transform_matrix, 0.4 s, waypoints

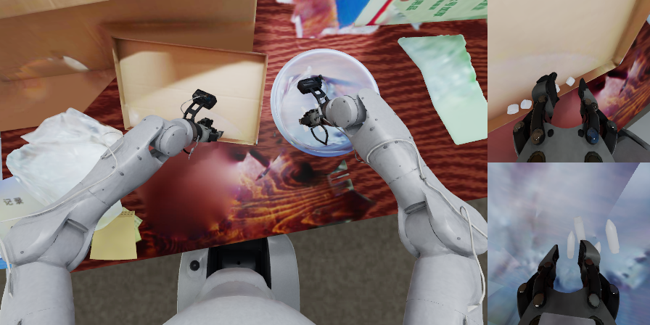R 530 -225 36, 15 26 -95, 32 -93 -20, 37. L 488 86 47, 25 -43 -87, -45 -84 29, 37. Camera 300 1 850, 10 -1 -99, 0 -100 1
right matrix: 0.934 0.323 0.154 0.530 0.276 -0.925 0.260 -0.225 0.227 -0.200 -0.953 0.036; gripper: 0.037
left matrix: 0.856 -0.453 0.251 0.488 -0.319 -0.843 -0.434 0.086 0.408 0.291 -0.865 0.047; gripper: 0.037

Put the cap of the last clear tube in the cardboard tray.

right matrix: 0.933 0.322 0.161 0.518 0.274 -0.925 0.263 -0.226 0.234 -0.202 -0.951 0.126; gripper: 0.038
left matrix: 0.856 -0.451 0.252 0.475 -0.316 -0.843 -0.435 0.086 0.409 0.292 -0.865 0.108; gripper: 0.038
